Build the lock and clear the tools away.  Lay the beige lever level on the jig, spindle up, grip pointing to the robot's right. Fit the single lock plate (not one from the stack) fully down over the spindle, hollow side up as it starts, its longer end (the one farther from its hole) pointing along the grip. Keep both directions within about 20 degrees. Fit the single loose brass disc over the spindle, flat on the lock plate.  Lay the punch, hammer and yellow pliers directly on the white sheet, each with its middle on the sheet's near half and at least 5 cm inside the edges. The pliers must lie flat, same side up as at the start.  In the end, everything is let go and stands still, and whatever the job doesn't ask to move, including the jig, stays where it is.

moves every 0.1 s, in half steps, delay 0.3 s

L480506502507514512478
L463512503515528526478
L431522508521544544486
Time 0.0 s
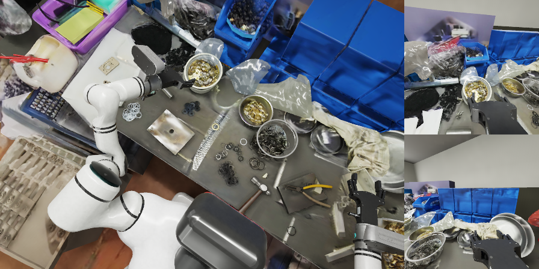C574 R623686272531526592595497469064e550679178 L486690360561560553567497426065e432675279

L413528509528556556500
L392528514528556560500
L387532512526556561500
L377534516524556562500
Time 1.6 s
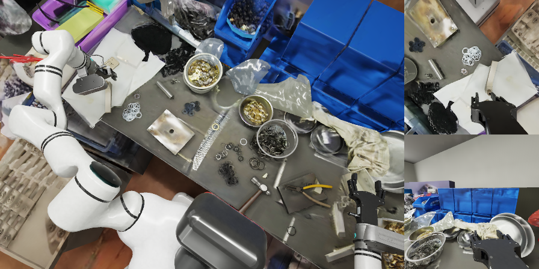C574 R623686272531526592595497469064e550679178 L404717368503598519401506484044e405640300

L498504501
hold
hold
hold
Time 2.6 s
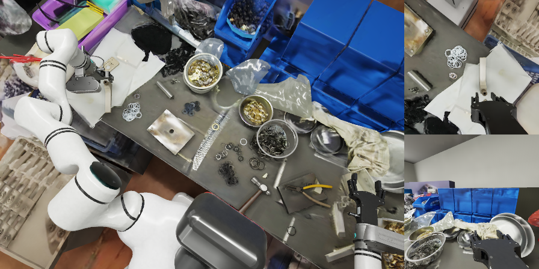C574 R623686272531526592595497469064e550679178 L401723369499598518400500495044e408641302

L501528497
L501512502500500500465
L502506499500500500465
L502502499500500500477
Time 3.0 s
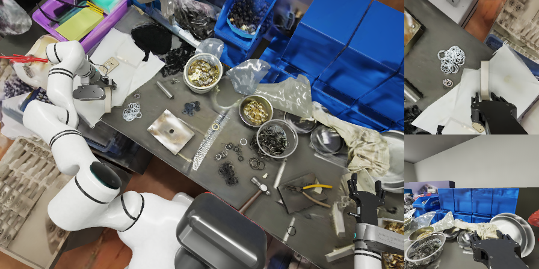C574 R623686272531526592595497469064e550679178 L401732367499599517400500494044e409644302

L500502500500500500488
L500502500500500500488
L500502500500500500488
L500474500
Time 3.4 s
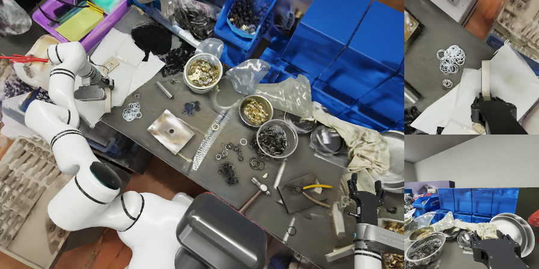C574 R623686272531526592595497469064e550679178 L401732367499599517400500494021e409644301

L500446500
L535446477502484499490
L572462449500468500490
L591486426498468501490
L590494425498466501490
L596500426498466501490
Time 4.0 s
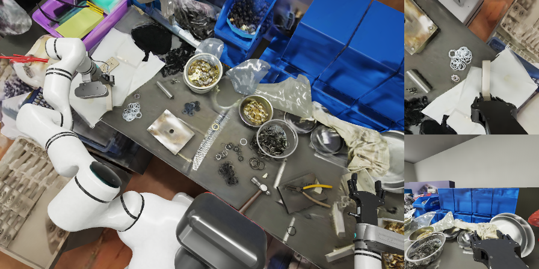C574 R623686272531526592595497469064e550679178 L410723363498598518402501481021e406645298

L597502428498468501490
L601500430500468500490
L602498432500466500490
L603498434500468500490
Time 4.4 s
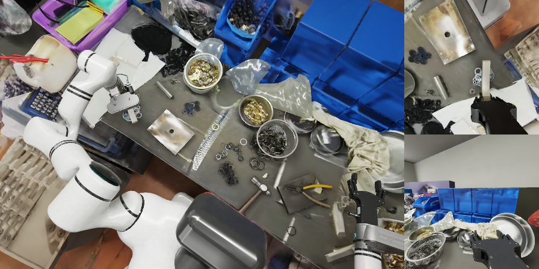C574 R623686272531526592595497469064e550679178 L429722348492598516411500455021e409654293

L603498434500470500490
L588504444499472498490
L575508454499476498490e548512516
L549512469500486500490e522498515
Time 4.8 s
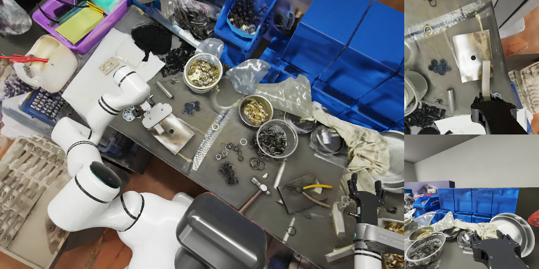C574 R623686272531526592595497469064e550679178 L449722334488598513426500432021e420661295

L529512483
L510508494
L506502499
hold
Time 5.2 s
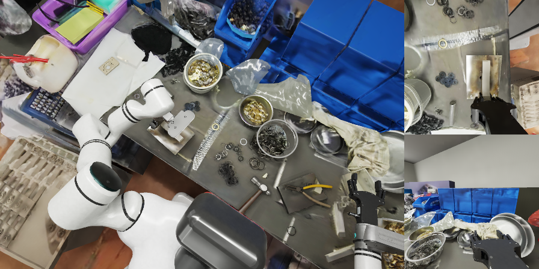C574 R623686272531526592595497469064e550679178 L460724327486598511434499425021e428664297

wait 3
L501508497500496500490
L502516496
L501516495
L501512497e485490506
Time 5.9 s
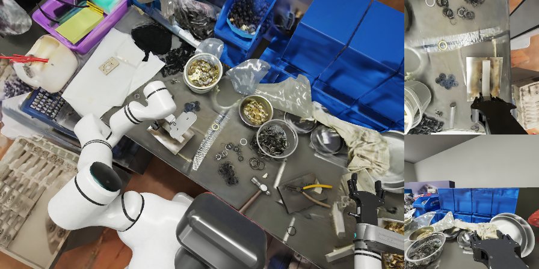C574 R623686272531526592595497469064e550679178 L461725327487598511435500424021e428664297

L499508498500500500514e483484510
L495502503500500500514
L497500502500500500512
hold
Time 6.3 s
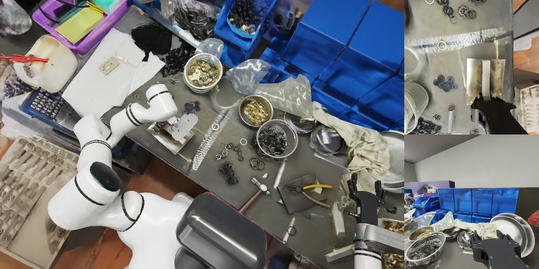C574 R623686272531526592595497469064e550679178 L461728326487598511435500424027e427664297

hold
hold
hold
hold
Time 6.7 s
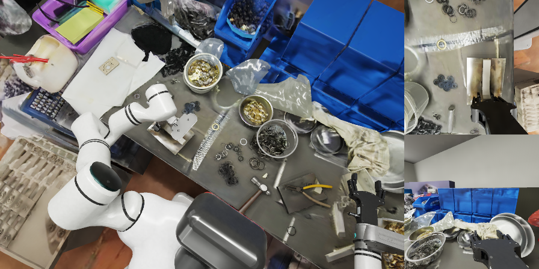C574 R623686272531526592595497469064e550679178 L461728326487598511435500424034e427663298

hold
L500482500
L500464500
L502442503
L501430502e497454543
L478440526512466493531e468456525
L452454553522434487531
L427482570526422480520
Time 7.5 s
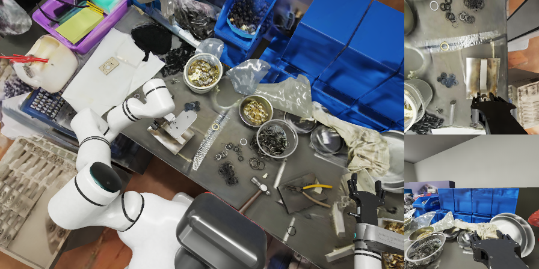C574 R623686272531526592595497469064e550679178 L461717325487599510436500423034e425660300

L415500581526420478500e426492455
L404510586524418477500e430494448
L403512588524422474500
L407514586521422469500
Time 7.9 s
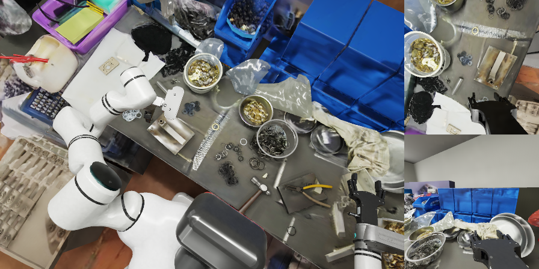C574 R623686272531526592595497469064e550679178 L447712342493597524493523403064e415657296

L409516583519424466500
L410516584518426464500
L412516583517426462500
L415514584517426458500
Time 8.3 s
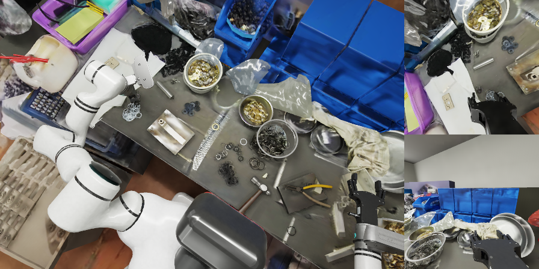C574 R623686272531526592595497469064e550679178 L430714359497594535545533417064e409658289

L419514584516426456500
L427512582515426454500
L431510580514428453500
L447512563511440459500
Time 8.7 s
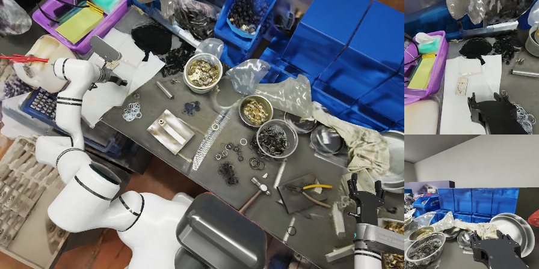C574 R623686272531526592595497469064e550679178 L411717376502589546589519459064e409659288

L462514550509450467500
L480512533508464477500
L490510519505476485500
L498508508502490492500
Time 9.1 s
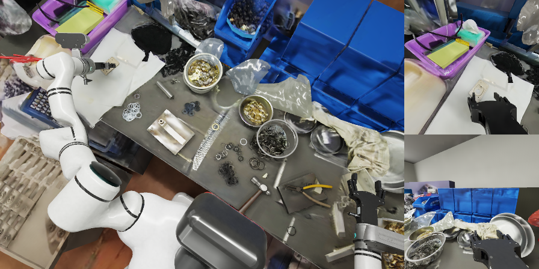C574 R623686272531526592595497469064e550679178 L398721390504583556599490508064e412657293

L501504502
L501498502
hold
hold
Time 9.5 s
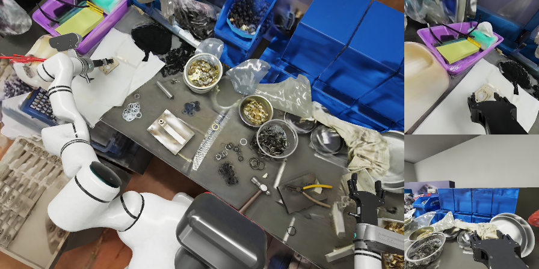C574 R623686272531526592595497469064e550679178 L397723391504582557598485515064e413656295

hold
L500502504502496499500
L501506509502494499500
L499508510503494501500
L501508509503494501500
L500510507500494500500
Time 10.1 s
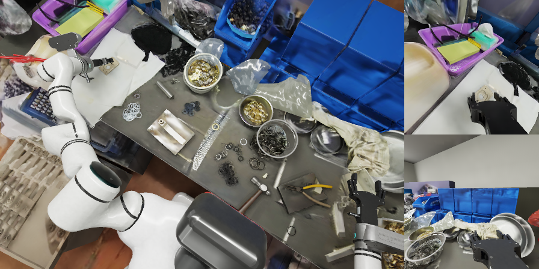C574 R623686272531526592595497469064e550679178 L397723392503581558597484517064e414657295

L501510509500494500500
L499508510503494501500
L499508510
L499512505500496500500
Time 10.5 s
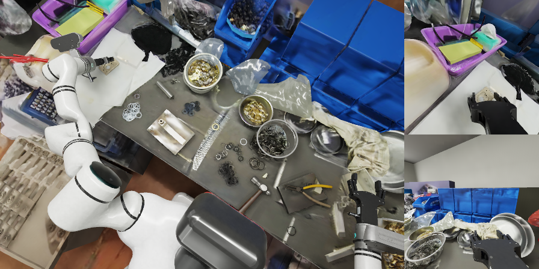C574 R623686272531526592595497469064e550679178 L396724394501581559596484521064e415657296

L498508508503494501500
L499508510503494501500
L501512506500494500500
L500508504
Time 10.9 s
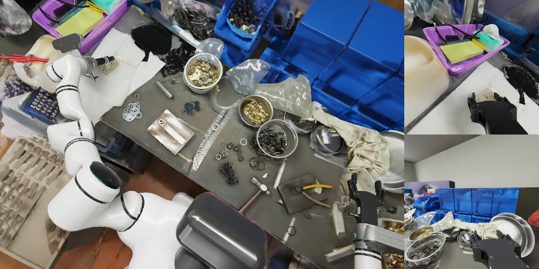C574 R623686272531526592595497469064e550679178 L396725396498579561596484524064e416657297

L500508504
L499510505
L501508509
L499506510
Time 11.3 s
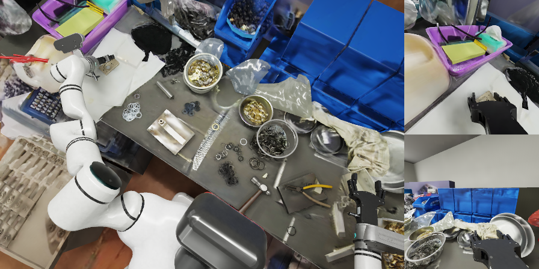C574 R623686272531526592595497469064e550679178 L396728397496579561595484527064e418657298

L500504507
L500502504
L501504502
L500506500
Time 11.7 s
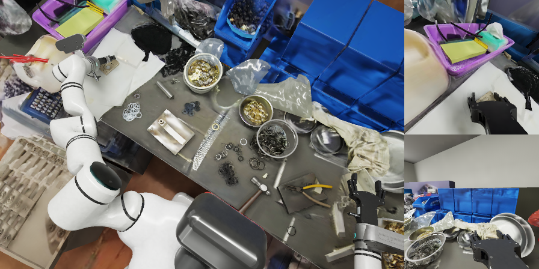C574 R623686272531526592595497469064e550679178 L395729398496579561595484527064e418655300

L500506500
L500506500
L500506500
L500506500
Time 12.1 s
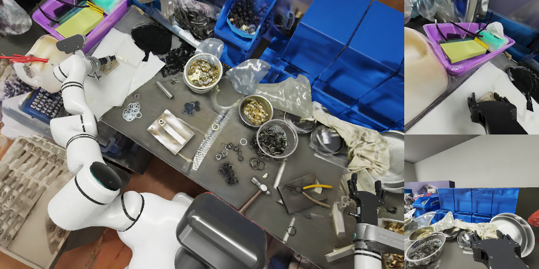C574 R623686272531526592595497469064e550679178 L395730399496579561595484527064e418655301

L502508499
L500500500
L500500500500500500500
hold
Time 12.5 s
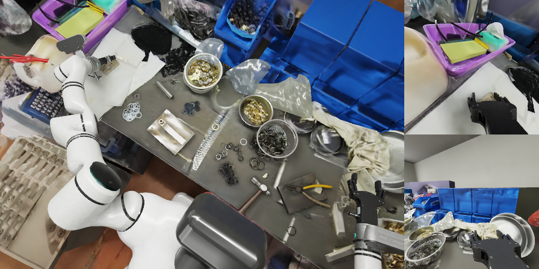C574 R623686272531526592595497469064e550679178 L395730399496579562595484527064e419655301

hold
L501498497
L502496496
L508500486496504500500
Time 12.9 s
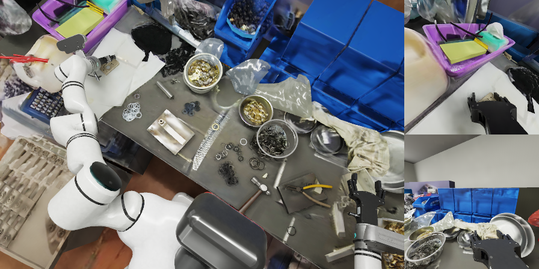C574 R623686272531526592595497469064e550679178 L395730400496578562595484527064e419655301

L515504478494508501500
L520504475491512501500
L522508471488514500500
L526508473488514500500
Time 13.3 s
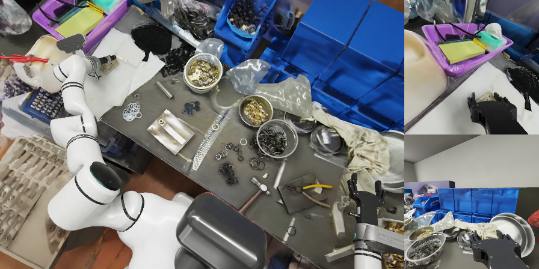C574 R623686272531526592595497469064e550679178 L397729398498579561596484524064e418656300

L525508476490512499500
L522508478490510499500
L518510483491508501500
L517510486493508500500
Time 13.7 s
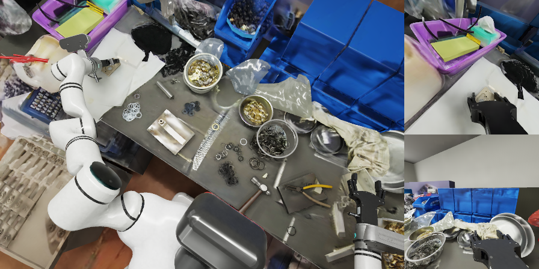C574 R623686272531526592595497469064e550679178 L401729394503583556598486516065e417656299

L520508486493508500500
L520508486493506500500
L520508486493506500500
L518508487493506500500
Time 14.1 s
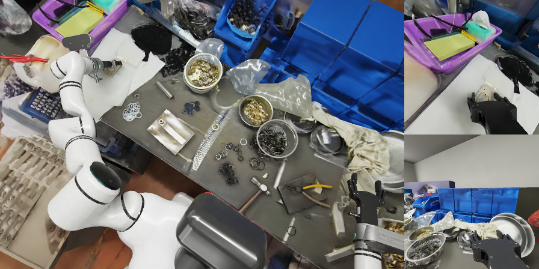C574 R623686272531526592595497469064e550679178 L404729393505585553599487511065e417655299

L515508489495504499500
L509508492
L508508493
L508508493
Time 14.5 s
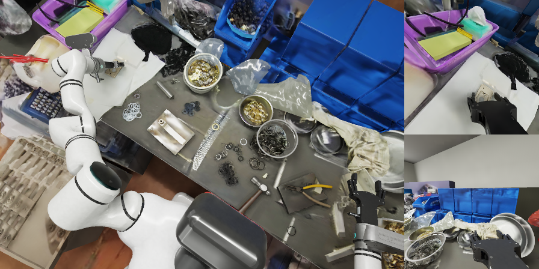C574 R623686272531526592595497469064e550679178 L406729392506586551599488509066e417655300

L506508494
L506508494
L508506493
L506506494
L506506494
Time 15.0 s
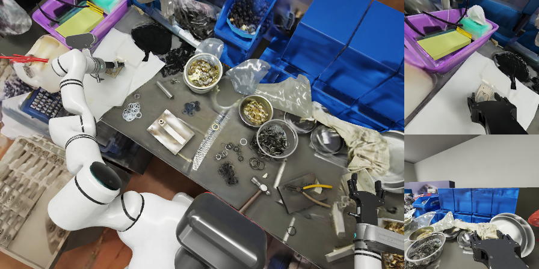C574 R623686272531526592595497469064e550679178 L406729392506586551599488508066e418655300

L503504494
L501504495
L500504496
L501504497
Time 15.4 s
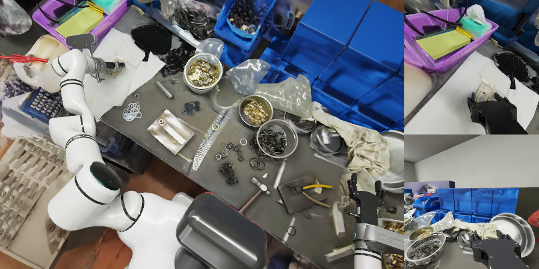C574 R623686272531526592595497469064e550679178 L407730391507586550599488508066e418655300

L501504497
L501504497
L498502492500518504500
L495502487502536511500
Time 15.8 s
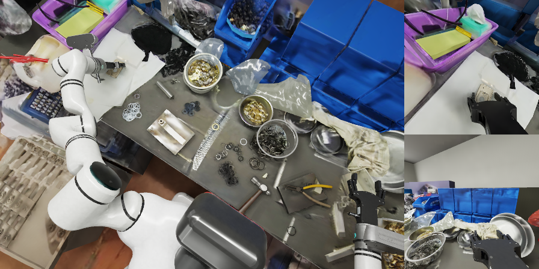C574 R623686272531526592595497469064e550679178 L407730391507586550599487509066e417655300

L491500484503540512500
L487500485504542514500
L487498489504536511500
L488494495505528509500
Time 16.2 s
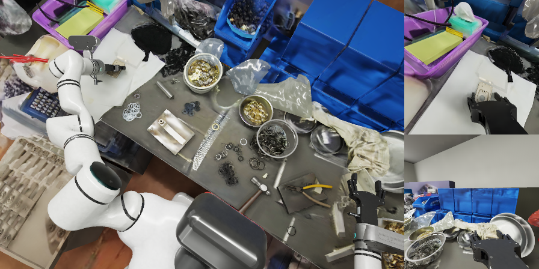C574 R623686272531526592595497469064e550679178 L407731389512587549599494486066e416653300

L489492502506520506500
L492494502506514506500
L492492507505506504500
L493496504
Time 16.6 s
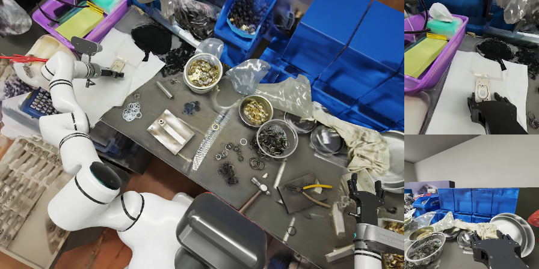C574 R623686272531526592595497469064e550679178 L406732385518587546593500463066e414651300

L493496504
L492494507
L494494506
L495494507
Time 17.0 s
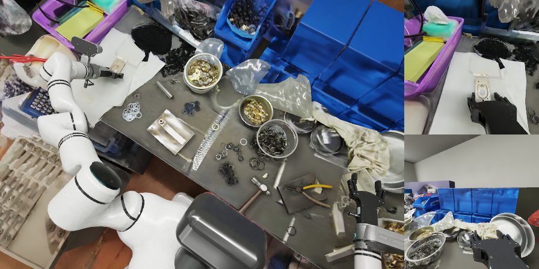C574 R623686272531526592595497469064e550679178 L406732386519586547592502460066e413651301

L494496506
L496498500
L499496503
hold
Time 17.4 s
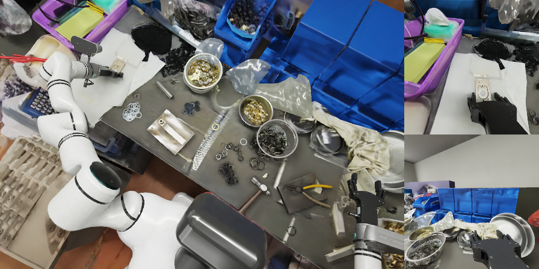C574 R623686272531526592595497469064e550679178 L405731386518586547592502460066e413650301

hold
hold
hold
L501502502500500500491
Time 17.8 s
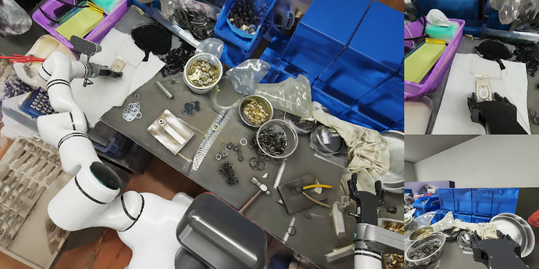C574 R623686272531526592595497469064e550679178 L405731386518586548592503460066e413650301

L499504503502500499491
L500500504503500501468
L500498504500498500473
L500502500500500500483
L499502498500500500483
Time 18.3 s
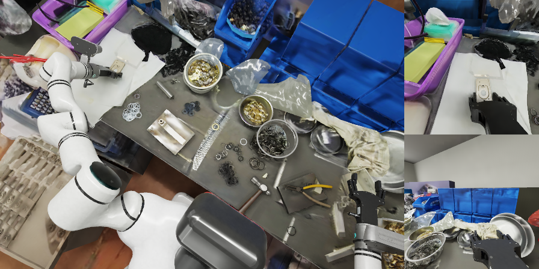C574 R623686272531526592595497469064e550679178 L405731387518586549592503461048e414650301

L499502498500500500483
hold
hold
L499474498
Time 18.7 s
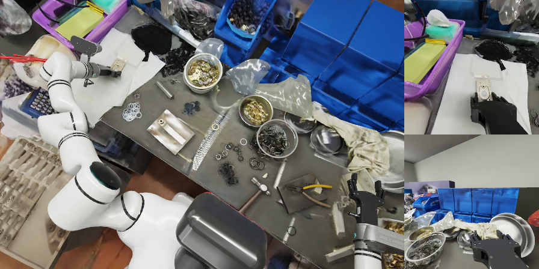C574 R623686272531526592595497469064e550679178 L405731387518586549592503461048e413651300

L499448498
L534446467501538502490
L570460425500572500490
L586468406498582497490
L587468408498586497490
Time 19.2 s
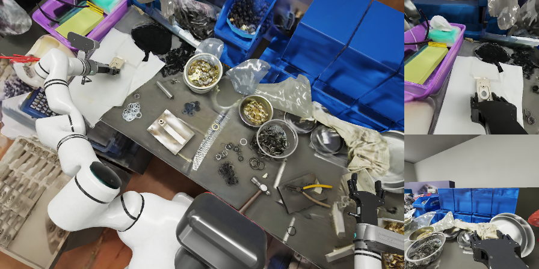C574 R623686272531526592595497469064e550679178 L408724384522586546587504450048e411651298

L590468408498586497490
L591466410499586498490
L593466409499588498490
L593466409499588498490
